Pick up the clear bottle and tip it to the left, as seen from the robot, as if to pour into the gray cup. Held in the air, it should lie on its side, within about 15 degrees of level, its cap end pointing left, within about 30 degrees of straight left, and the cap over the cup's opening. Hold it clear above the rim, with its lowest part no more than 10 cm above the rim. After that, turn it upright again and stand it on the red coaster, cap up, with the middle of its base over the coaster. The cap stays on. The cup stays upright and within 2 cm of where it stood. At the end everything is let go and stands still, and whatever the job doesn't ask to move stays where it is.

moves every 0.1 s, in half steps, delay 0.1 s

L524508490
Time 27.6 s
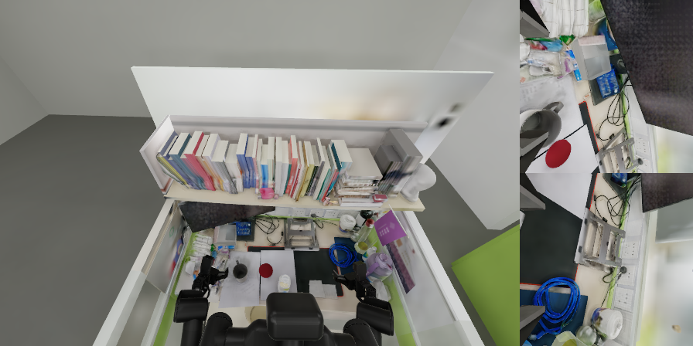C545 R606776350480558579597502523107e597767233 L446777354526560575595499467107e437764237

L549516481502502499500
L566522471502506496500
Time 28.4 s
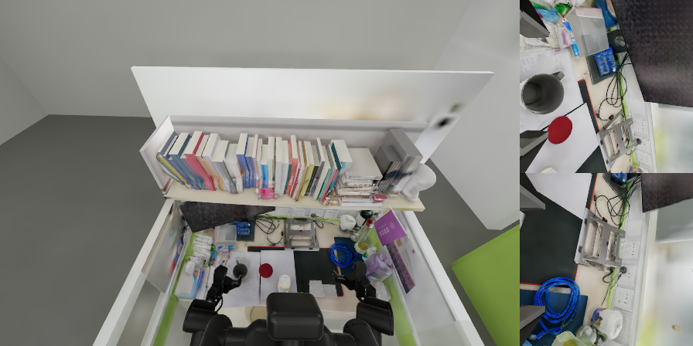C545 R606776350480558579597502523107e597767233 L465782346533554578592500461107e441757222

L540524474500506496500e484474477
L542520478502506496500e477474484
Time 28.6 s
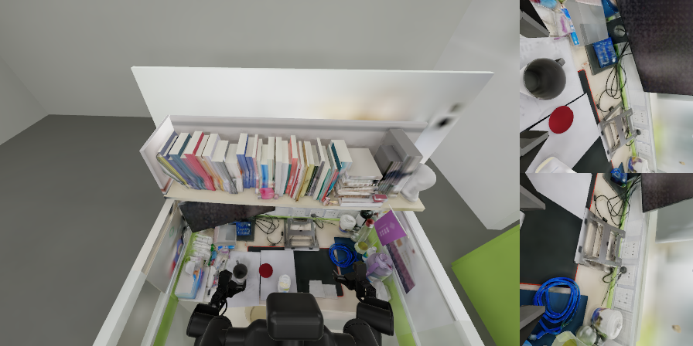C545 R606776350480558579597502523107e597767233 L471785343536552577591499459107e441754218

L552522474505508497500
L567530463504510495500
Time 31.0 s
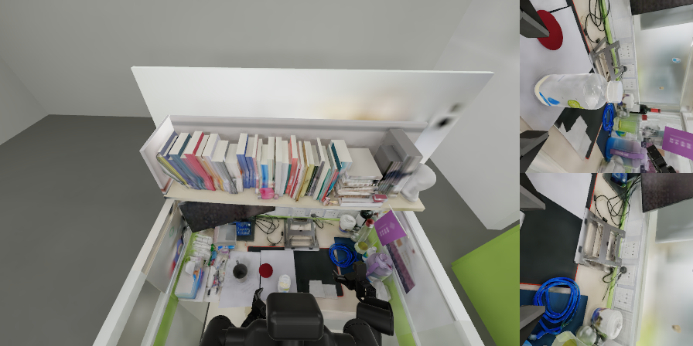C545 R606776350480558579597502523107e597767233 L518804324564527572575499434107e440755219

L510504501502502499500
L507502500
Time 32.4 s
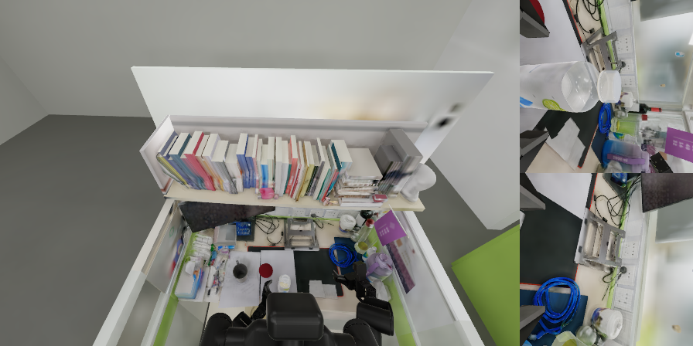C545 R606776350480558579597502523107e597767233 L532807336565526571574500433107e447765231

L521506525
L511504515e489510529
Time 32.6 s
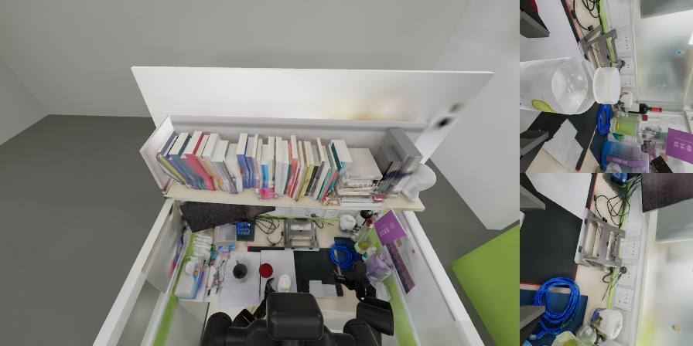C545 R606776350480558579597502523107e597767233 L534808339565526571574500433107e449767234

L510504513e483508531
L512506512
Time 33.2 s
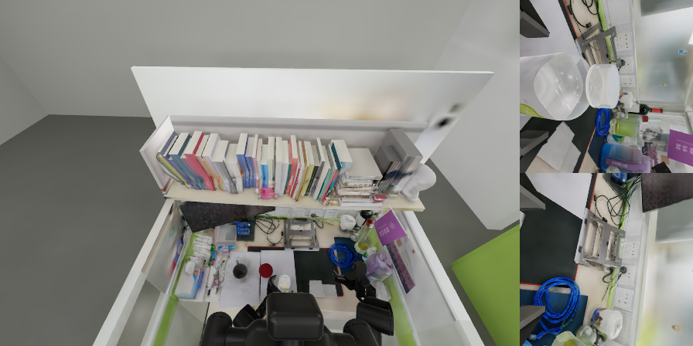C545 R606776350480558579597502523107e597767233 L538809342565526572574500433107e449769240

L507504508
L507504508
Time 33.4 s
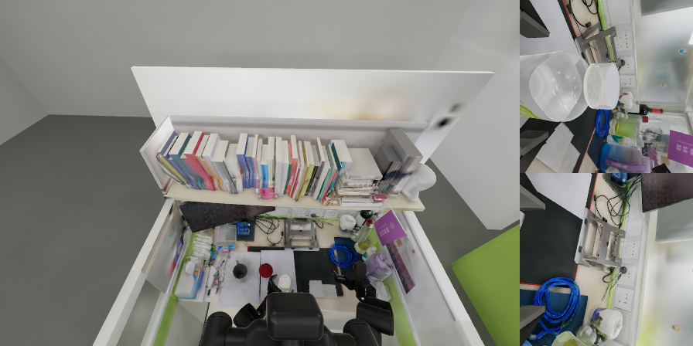C545 R606776350480558579597502523107e597767233 L538809343565526572574500433107e448770242

L503502505501500502460
L501502502501500502460
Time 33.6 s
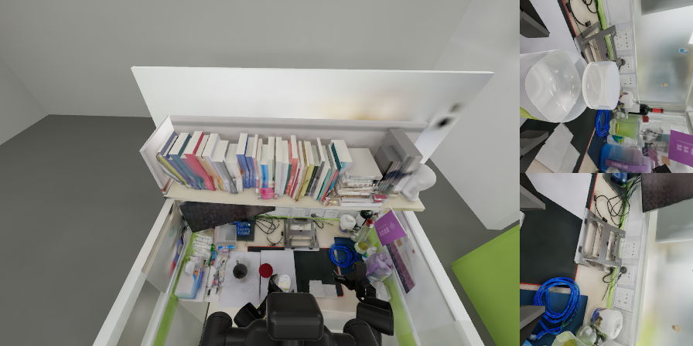C545 R606776350480558579597502523107e597767233 L539809344565526571574500433103e448770243

L500502500500500500460
L498502501500500500460
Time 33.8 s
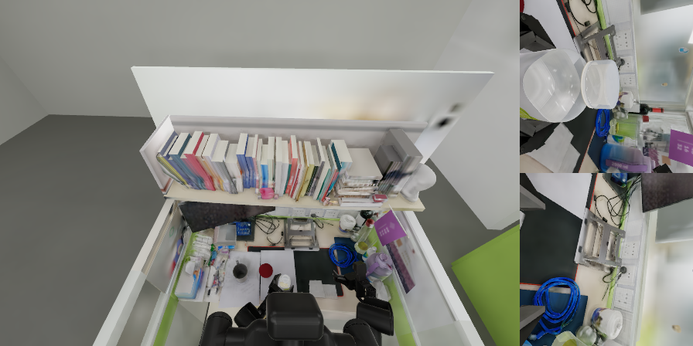C545 R606776350480558579597502523107e597767233 L539809344565526571574500433075e448770243

L498500501500500500460
L498500501500500500460
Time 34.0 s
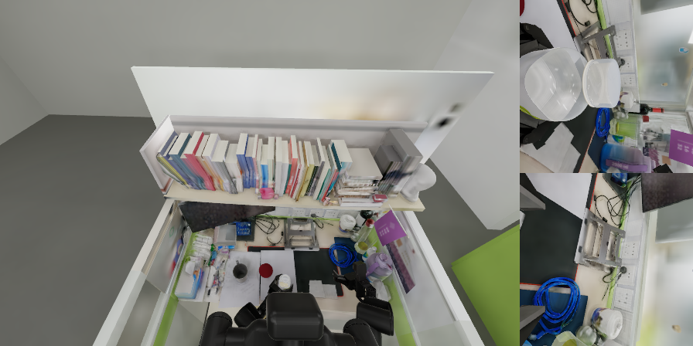C545 R606776350480558579597502523107e597767233 L539810344565526571574500433068e448770243

L500500500500500500460
hold
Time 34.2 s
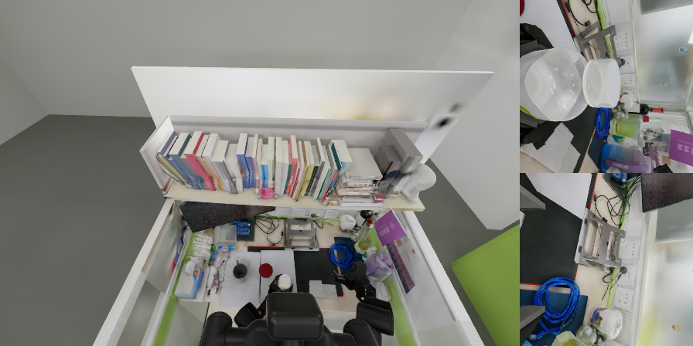C545 R606776350480558579597502523107e597767233 L539810344565526571574500433068e448770243

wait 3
L494470501
L490442503
L467416507499492498490
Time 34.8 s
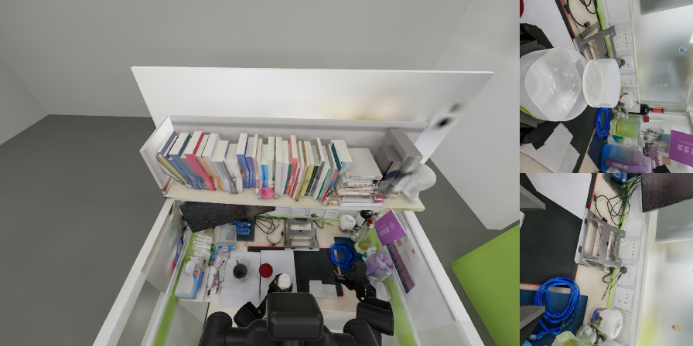C545 R606776350480558579597502523107e597767233 L538808344565527571574501433068e448770243

L446410511499484498490
L440430512489480490490
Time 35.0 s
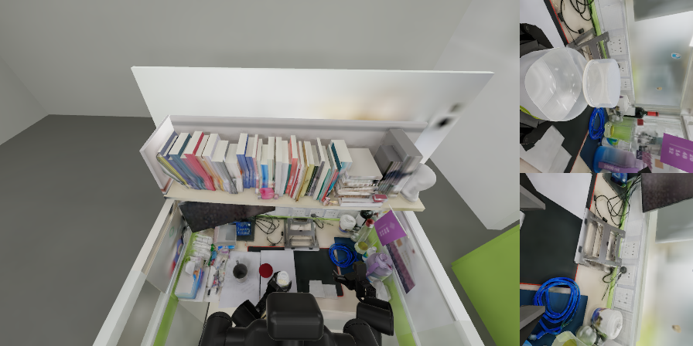C545 R606776350480558579597502523107e597767233 L534798345562527573576500435068e445768240

L442454511479480480490
L446474511477482476490e498488473
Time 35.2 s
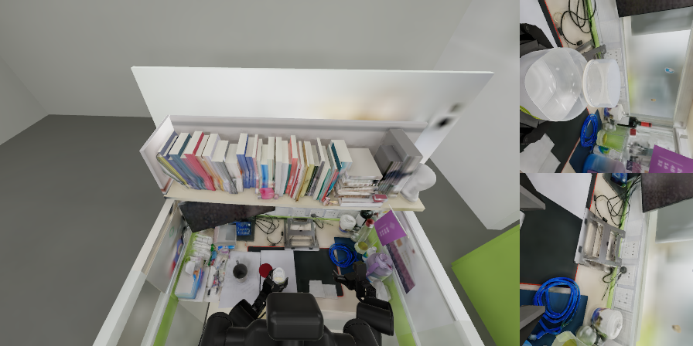C545 R606776350480558579597502523107e597767233 L529792346559528576580493441068e444767237

L450480510477482476490e500490479
L452488509477482476490
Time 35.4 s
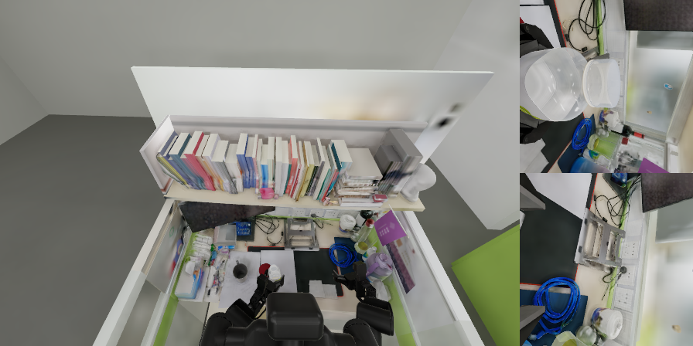C545 R606776350480558579597502523107e597767233 L524789347557529577582480447068e444765234

L453486511478482474490
L455492510478482474490
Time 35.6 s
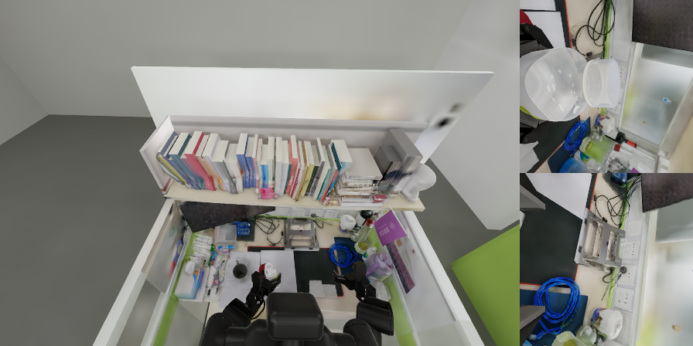C545 R606776350480558579597502523107e597767233 L520788348555531578583471452068e444765233

L455492510480482474490e501494486
L457494509480480474490e494492490
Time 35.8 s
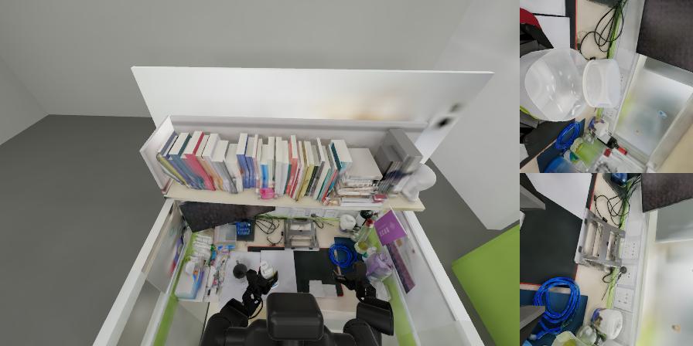C545 R606776350480558579597502523107e597767233 L516787349554532578582459460068e447765230

L457496509482482473490
L461498509482482473490
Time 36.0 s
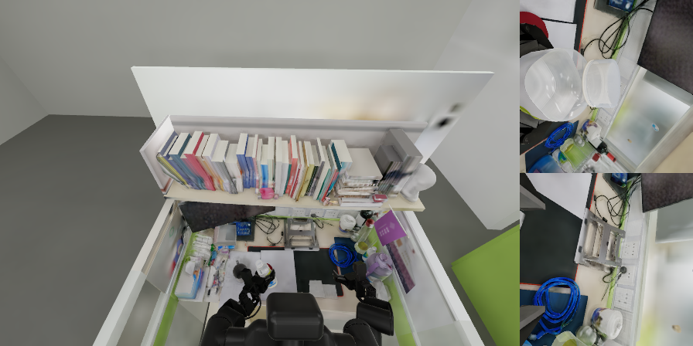C545 R606776350480558579597502523107e597767233 L511787350551532580579446471068e446764229

L461500509482482473490
L465498507483482471490e486494496
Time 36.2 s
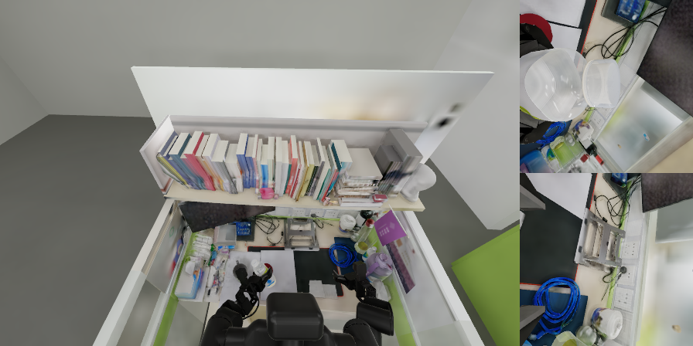C545 R606776350480558579597502523107e597767233 L508787351550533580576439477068e448764228

L465500507482484469490e472492500
L470506504483490471490
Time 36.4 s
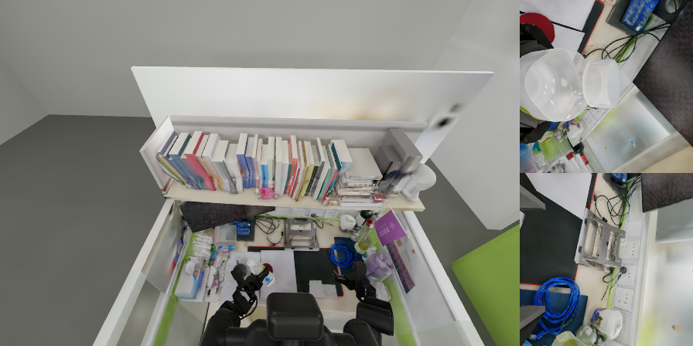C545 R606776350480558579597502523107e597767233 L504786352548532581568427488068e448763227

L468504505482490469490
L471504505482490469490e480496502
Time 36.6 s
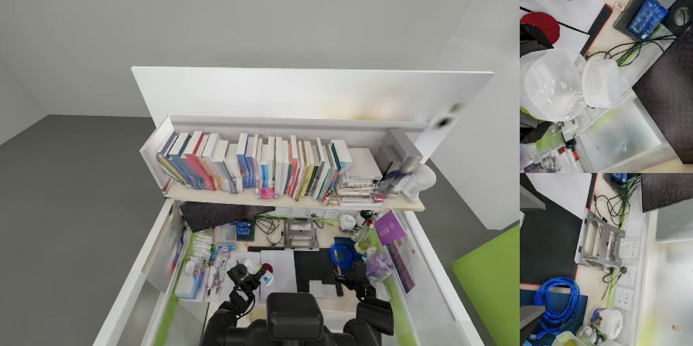C545 R606776350480558579597502523107e597767233 L502786352549532581561421493068e446763227

L474504506484490472490e471494505
L485504502490496483490
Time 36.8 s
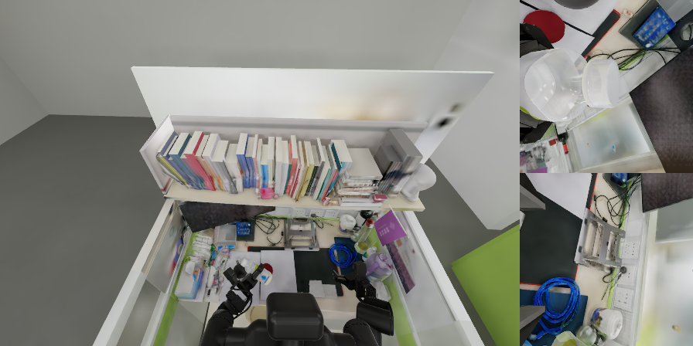C545 R606776350480558579597502523107e597767233 L499786353550531581549413503068e445762228

L488502503490496483490
L488502503488494479490
